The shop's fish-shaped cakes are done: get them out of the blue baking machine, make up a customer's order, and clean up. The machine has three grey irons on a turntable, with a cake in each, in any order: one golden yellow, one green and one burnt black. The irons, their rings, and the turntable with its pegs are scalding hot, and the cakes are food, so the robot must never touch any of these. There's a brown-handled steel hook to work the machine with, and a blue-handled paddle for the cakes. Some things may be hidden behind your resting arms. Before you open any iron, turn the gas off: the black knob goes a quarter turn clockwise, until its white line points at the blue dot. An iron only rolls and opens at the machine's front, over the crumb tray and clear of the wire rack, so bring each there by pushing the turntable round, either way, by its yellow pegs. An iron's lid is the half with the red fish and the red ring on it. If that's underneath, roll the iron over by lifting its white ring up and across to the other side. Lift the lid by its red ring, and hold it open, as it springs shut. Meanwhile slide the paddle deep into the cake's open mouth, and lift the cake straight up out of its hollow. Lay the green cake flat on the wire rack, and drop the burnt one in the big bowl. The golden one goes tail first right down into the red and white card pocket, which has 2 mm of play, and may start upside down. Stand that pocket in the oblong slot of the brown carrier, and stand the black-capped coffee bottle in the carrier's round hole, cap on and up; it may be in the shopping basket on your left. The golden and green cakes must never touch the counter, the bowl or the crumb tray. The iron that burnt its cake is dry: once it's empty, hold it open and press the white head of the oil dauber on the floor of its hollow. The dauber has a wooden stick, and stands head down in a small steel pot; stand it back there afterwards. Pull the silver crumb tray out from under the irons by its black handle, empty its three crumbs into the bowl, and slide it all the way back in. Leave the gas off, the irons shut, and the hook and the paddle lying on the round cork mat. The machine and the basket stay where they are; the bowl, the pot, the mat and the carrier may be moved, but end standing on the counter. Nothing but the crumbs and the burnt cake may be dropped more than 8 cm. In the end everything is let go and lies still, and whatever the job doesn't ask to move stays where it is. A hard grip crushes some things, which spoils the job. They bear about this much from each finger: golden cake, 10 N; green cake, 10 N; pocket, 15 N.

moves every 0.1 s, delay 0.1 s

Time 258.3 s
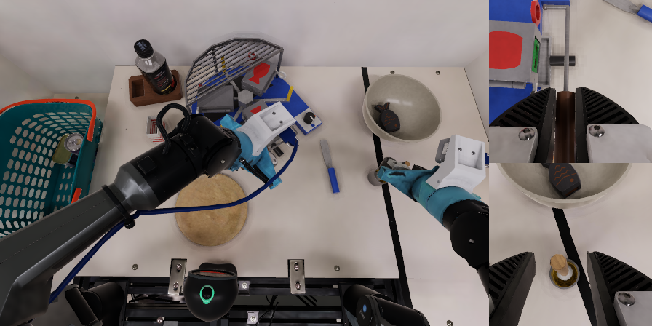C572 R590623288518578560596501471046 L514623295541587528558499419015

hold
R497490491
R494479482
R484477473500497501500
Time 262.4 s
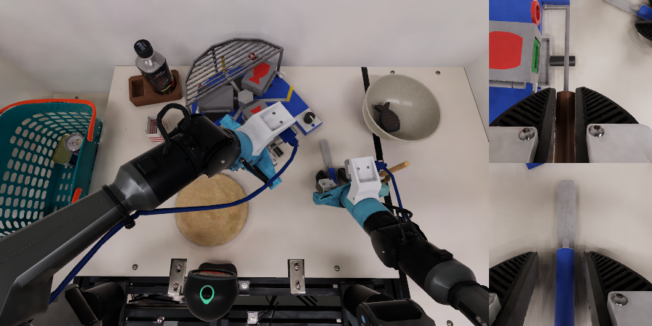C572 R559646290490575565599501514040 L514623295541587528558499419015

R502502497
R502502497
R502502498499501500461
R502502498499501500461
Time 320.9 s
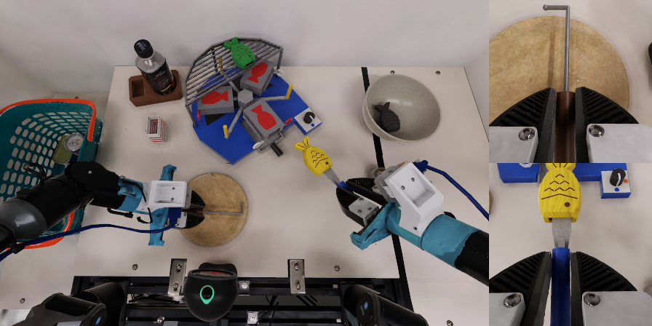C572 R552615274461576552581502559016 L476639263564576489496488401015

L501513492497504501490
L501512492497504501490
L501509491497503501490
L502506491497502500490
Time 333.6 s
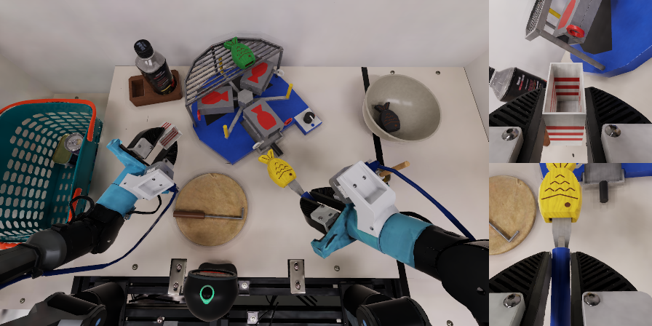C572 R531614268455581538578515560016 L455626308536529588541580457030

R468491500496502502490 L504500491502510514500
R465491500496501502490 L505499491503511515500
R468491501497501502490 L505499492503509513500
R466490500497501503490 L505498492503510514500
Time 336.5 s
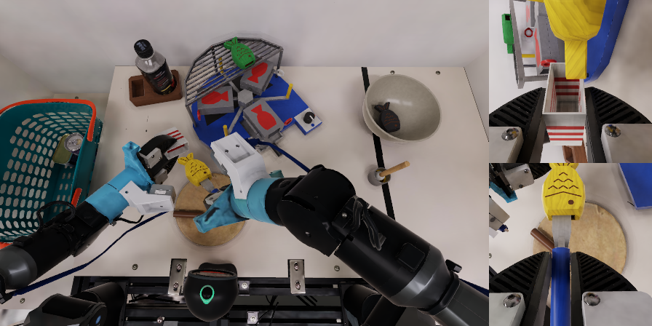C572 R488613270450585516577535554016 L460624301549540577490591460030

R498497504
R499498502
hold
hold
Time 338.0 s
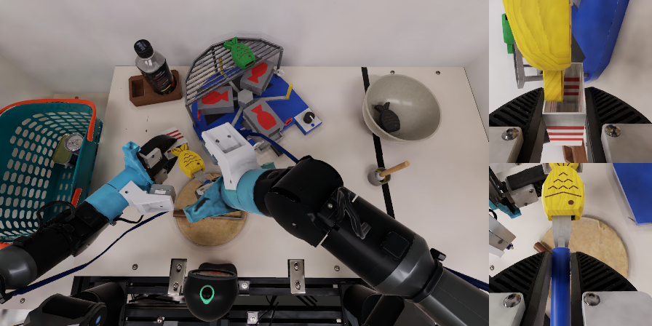C572 R484612274449584519577534553016 L460624301549540578490591460030

R496504503
R495504504
R496503504
R496504504
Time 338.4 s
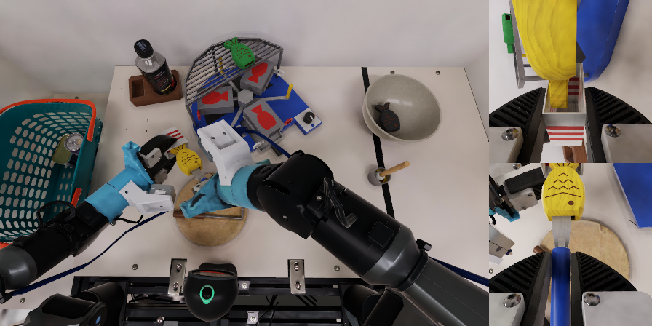C572 R483613276450584519577534553016 L460624301549540578490591460030

R495503504
R496503503
R496503504
R496503504
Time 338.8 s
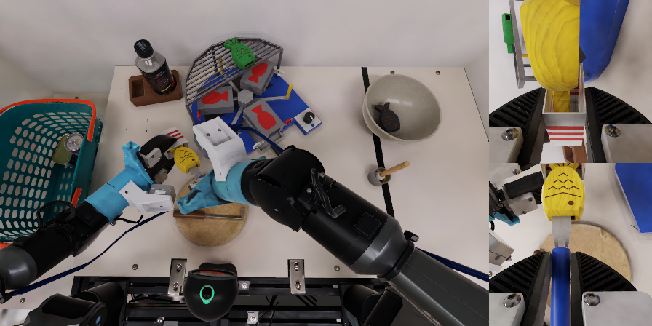C572 R481613277450585518577534554016 L460624301549540578490591460030

R496503505
R496503506
R496503506
R495502506
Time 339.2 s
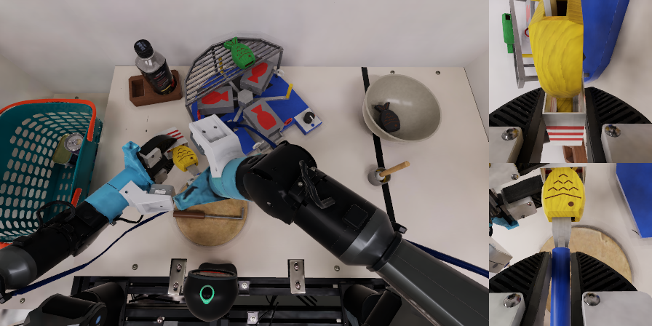C572 R480614279450585518577534554016 L460624301549540578490591460030

R495502506
R494502506
R496502505
R496502505
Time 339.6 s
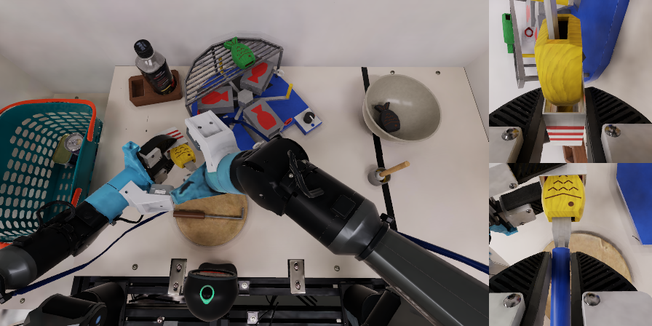C572 R478615281451585518577533554016 L460624301549540578490591460030

R495502505
R495502505
R495502505
R495502506
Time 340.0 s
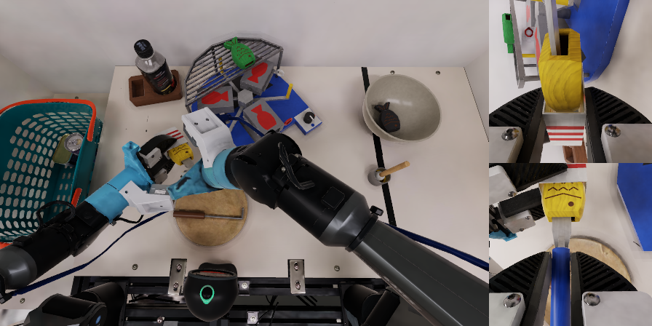C572 R476616283451585518577533554016 L460624301549540578490591460030

R495502505
R497501503
hold
hold
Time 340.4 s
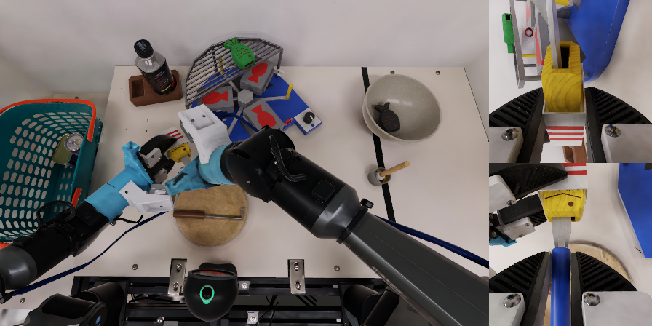C572 R475616284451585518577533554016 L460624301549540578490591460030

hold
R500502498
R499505498
R499505498
R500504498
R505502492
R509501486
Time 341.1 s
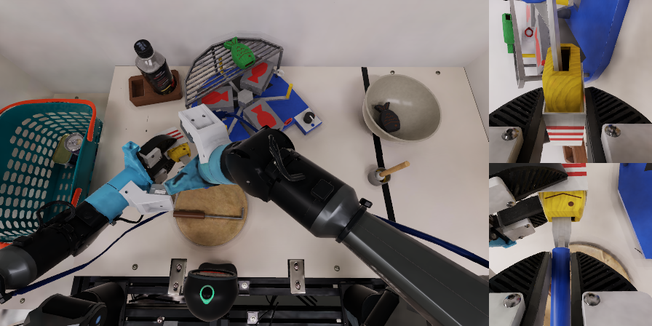C572 R475617284450585519577533554016 L460624301549540578490591460030

R513498482
R514495480
R514494480
R515495480
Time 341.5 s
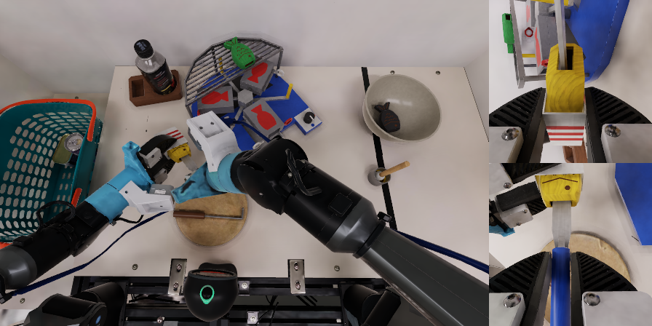C572 R479616280451585518577533554016 L460624301549540578490591460030

R515495480
R515495480
R517495477
R519496477
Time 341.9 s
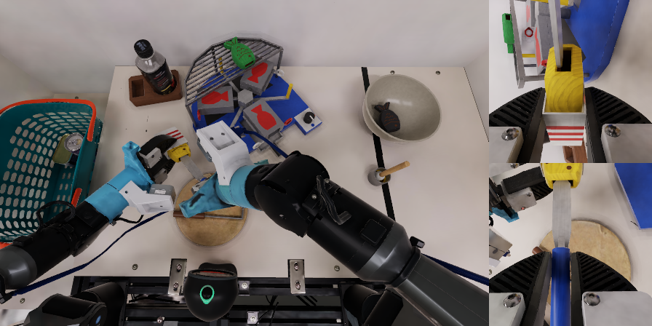C572 R483613275449584519577535553016 L460624301549540578490591460030

R518497479
R516499481
R514500482
R513501484
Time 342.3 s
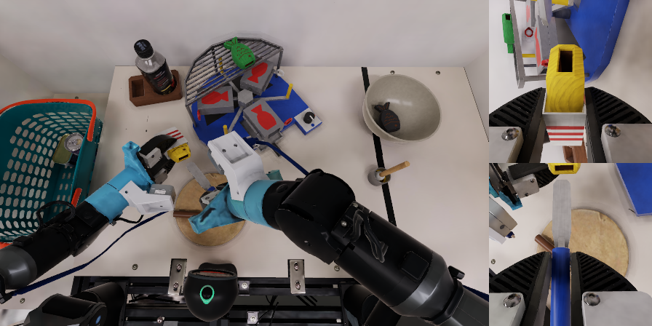C572 R487611270449584519577535553016 L460624301549540578490591460030

R512501486
R511502487
R510502487
R510502487
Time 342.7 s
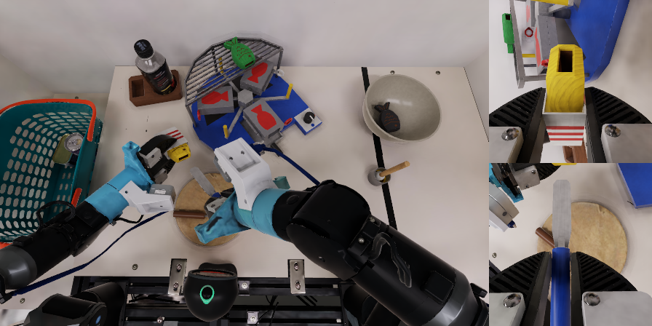C572 R489610267449584519577535553016 L460624301549540578490591460030

R510502488
R509503491
R507504493
R506504494
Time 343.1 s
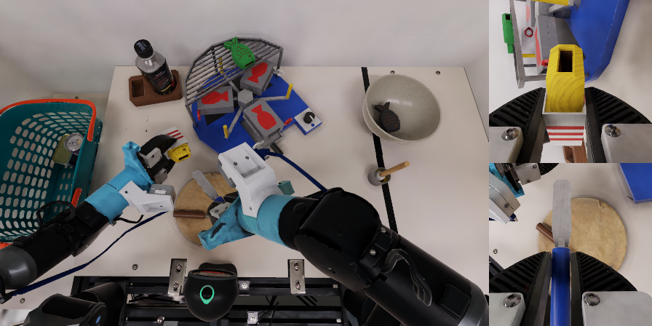C572 R490609265449584519577535553016 L460624301549540578490591460030

R505504494
R505504494
R505504495
R504504496
R503502497
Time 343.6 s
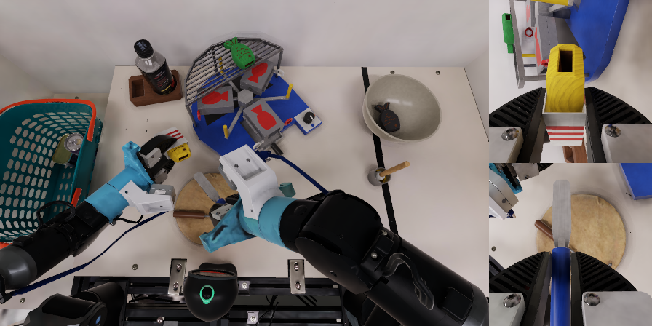C572 R491610264450584519577534554016 L460624301549540578490591460030

R501501498
hold
hold
hold
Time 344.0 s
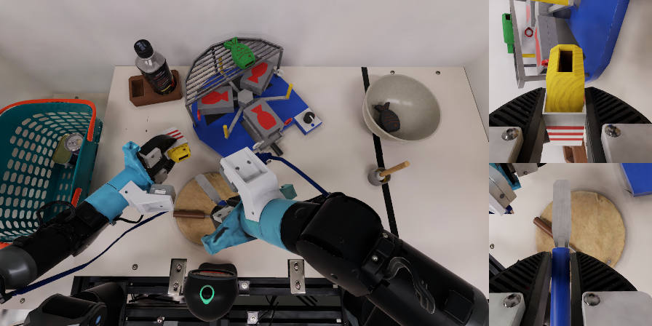C572 R492610264450585518577534554016 L460624301549540578490591460030

hold
R511492496503493501490 L497500504498495494500
R521484491506486502490 L494500508497491488500
R528479487508481503490 L492500511495487482500
R528477486509479503490 L491500513495485480500
R522485489509479503490 L490500513495485479500
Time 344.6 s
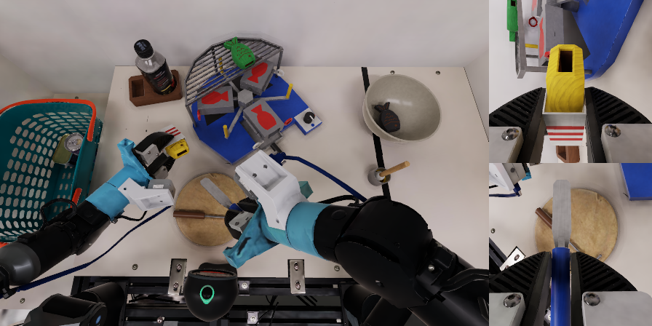C572 R499605261446583517568531567016 L458624304546537581504590456030

R516492493509479504490 L490500513495485479500
R501509504508479504490 L491500512495485479500
R489522512508479504490 L491500512495485479500
R488519512505486503490 L494500508497490485500
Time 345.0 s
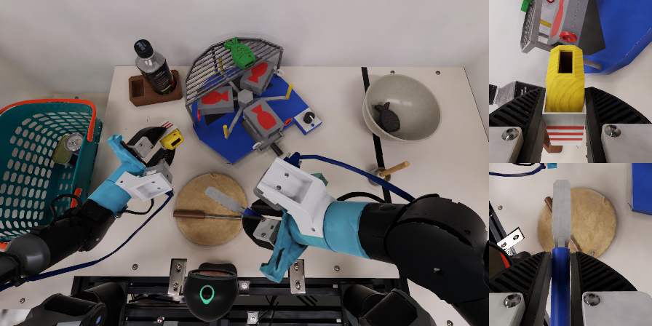C572 R503604260440579511549525583016 L455624308540533586530583454030

R484523516505490503490 L495500508497491487500
R481526519504492503490 L496499508498492488500
R478531523505491503490 L495499509497491487500
R477534524504491503490 L494498511498490486500
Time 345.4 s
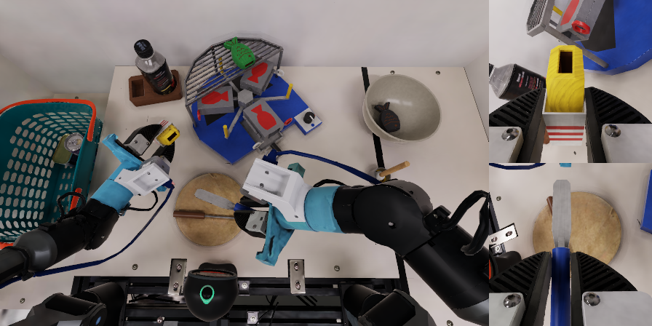C572 R498612264437577506535522591016 L453625309535532588546576454030

R477534524505491503490 L494497512498489486500
R477533523505491503490 L495496512498490486500
R479535522504491502490 L494496512498489485500
R480536520504492502490 L494497512498489484500
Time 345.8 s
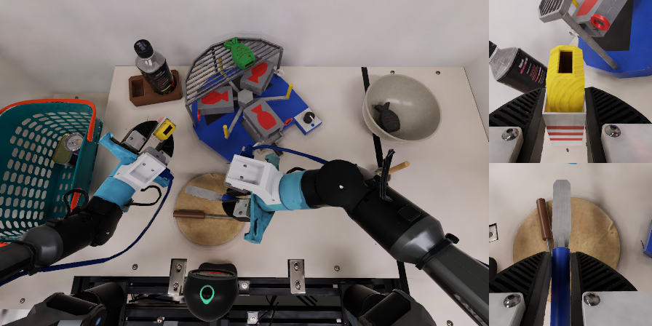C572 R491624270435576502524518595016 L451625312529531590561566457030

R482531519504493503490 L494498511498490486500
R487531514503496503490 L493498512498489485500
R491534510502499502490 L493497514497487483500
R495529506 L492498514496486481500
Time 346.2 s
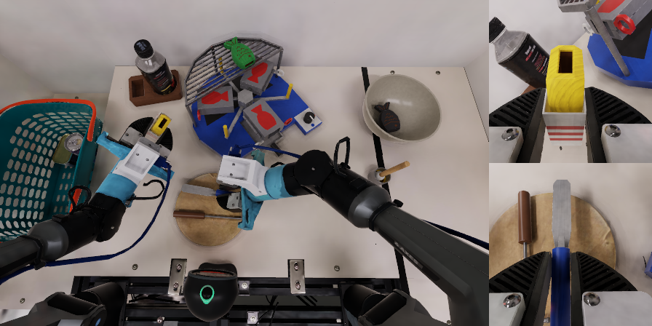C572 R487635274434575500516514598016 L449625315523531592575554463030

R498525503 L491499514496485480500
R499514502 L490502514495485480500
R499507501 L491503513494485480500
R500504501 L491502513494485480500
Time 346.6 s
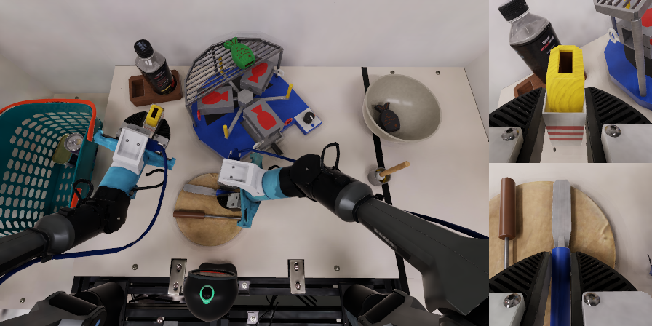C572 R486641276433575501517513598016 L446625319514530594590535475030

R500504500 L491503513494485480500
R499504500498500500517 L491503513494486480500
R499504500498500500517 L491504513495486480500
R499503500498500501513 L491504513495486480500
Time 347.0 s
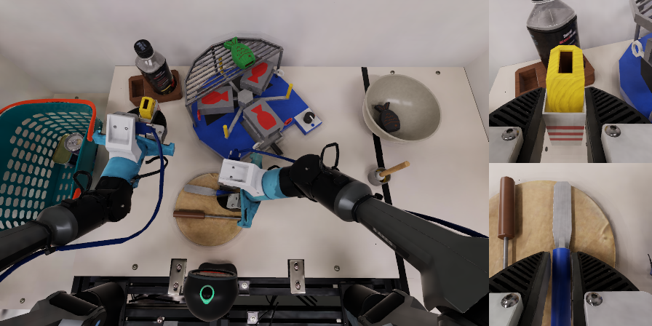C572 R486642275434575501516513598024 L443625323506534594599513489030

L491503513494485481500
R499484500500500501500 L491503511494486482500
R501469500 L492503510495488484500
R502461501 L494504508496490486500
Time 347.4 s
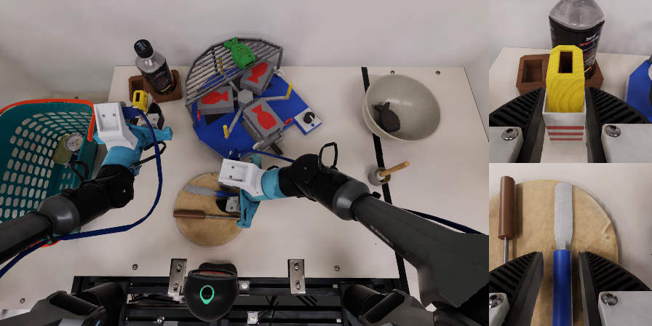C572 R486641275433574500517515597031 L441625327499539592600492505030

R512459503502507500500 L494504509496489486500
R522462505503514499500 L492504510495488485500
R523472506502514499500 L493503509496490487500
R529478508503518499514 L495503506497494492500
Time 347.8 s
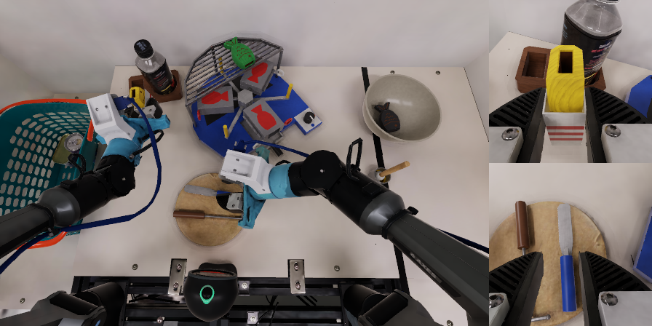C572 R489628276433574506524514596031 L439625329495543590596477517030

R535481510504521498514 L498503503499497497500
R540478512505525498520 L499503502
R541477514506526498513 L499502502
R542476514506526498519 L498501502
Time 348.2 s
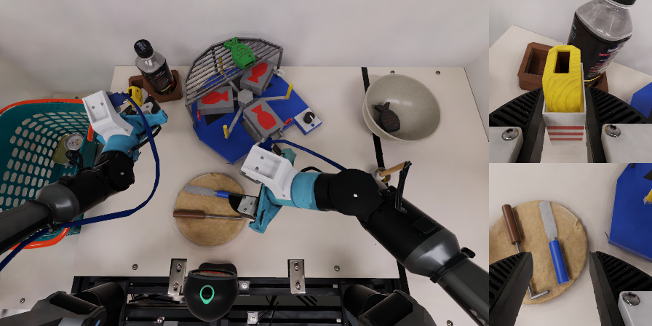C572 R499621277437575522544511589053 L438626330493545589594473521030

R542476514506526499513
R530484511504518499507
R527485510504517499513
R526485509505516499512
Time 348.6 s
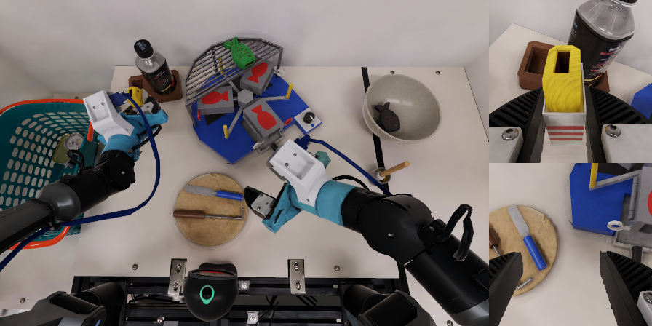C572 R510615280446575539565507576071 L438627330493545589594473521030

R526483509505516500507
R518486508505511500500
R514488506504509500513
R513488505504509500512
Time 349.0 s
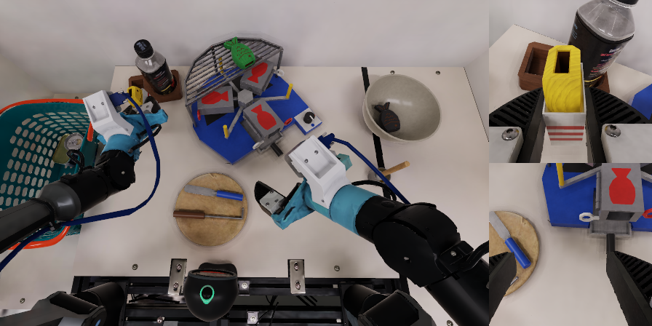C572 R518612282454575548576505565083 L438626330493545589594473521030

R513488505504508500507
R511489505504507500500
R510490504504505500500
R509490503504505500500
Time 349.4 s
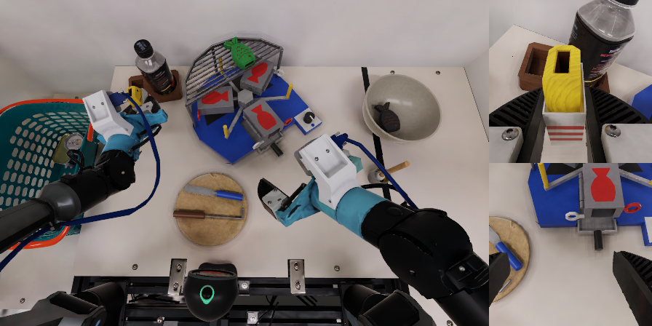C572 R522610283459574553581504559092 L438626330493545589594473521030

R509489503504505500500
R509490503503505500500
R506492503503504500500
R503492503503502500500
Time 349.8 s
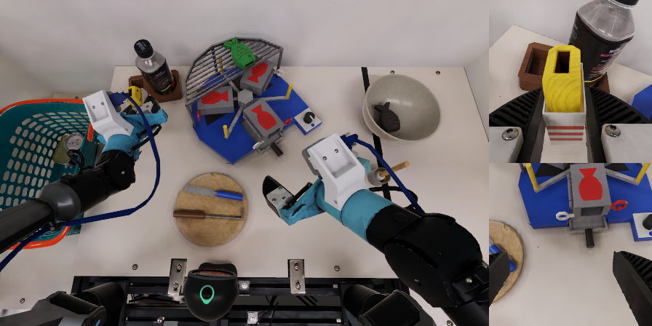C572 R524609283462574555584503554092 L438626330493545589594473521030

R501492503504500500500
R500492503504500501500
R500492503504500501500
R500492503504500501500
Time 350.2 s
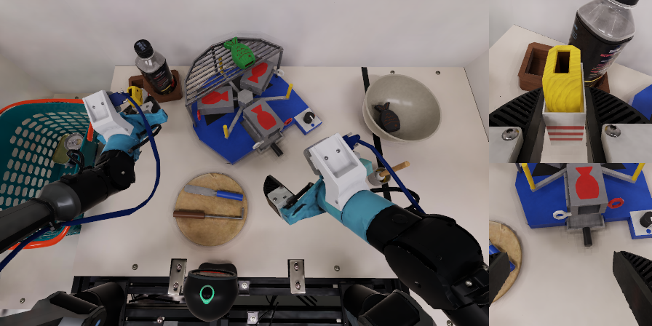C572 R525609283463574556585502553092 L438626330493545589594473521030

R499493503503500500500
R499495502
R499497502
R499497502
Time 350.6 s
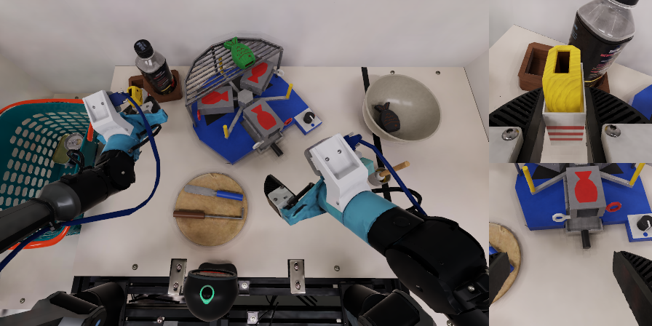C572 R525608284463573557585501553092 L438626330493545589594473521030

R499497501
R499498501
hold
hold
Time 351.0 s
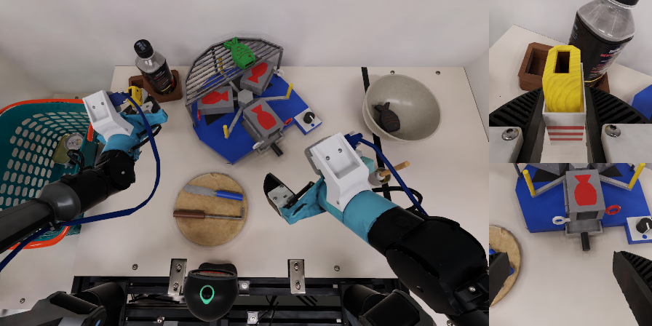C572 R525607284463573558585501553092 L438626330493545589594473521030

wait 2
L492499512
L483499524
L478499532
L479501534
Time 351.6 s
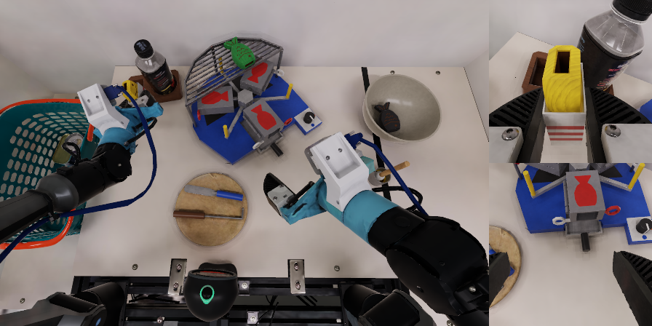C572 R525607284463572558585501553092 L434625335491544590593472523030

L480502533498503500500
L480502533498503500500
L485506526498503501500
L490509519
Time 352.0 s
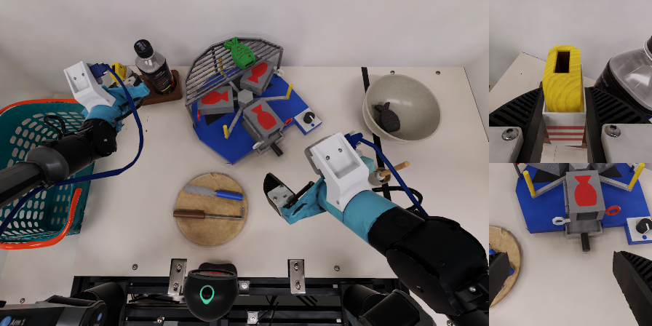C572 R525607284463572558585501553092 L426625347492543590593472522030

L496515510
L501519503
L502521500
L502520500
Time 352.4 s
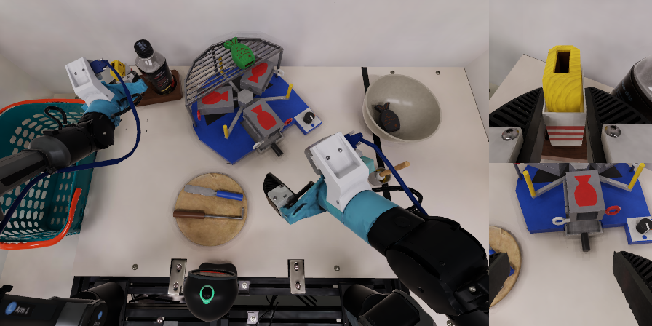C572 R525607284463572558585501553092 L424630351492545589594472522030

L501513499
L501508498
L498509497
L494509499
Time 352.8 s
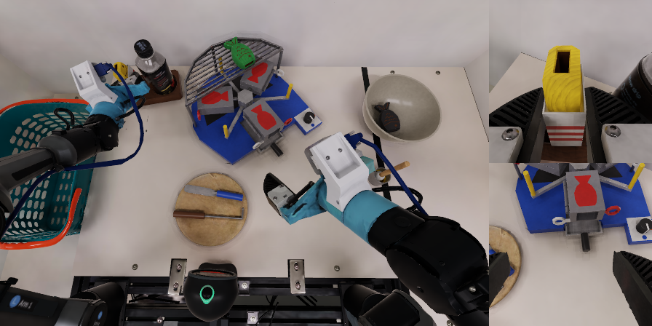C572 R525607284463572558585501553092 L424631352493543590594472521030

L491509500
L489509502
L492509500
L497507499
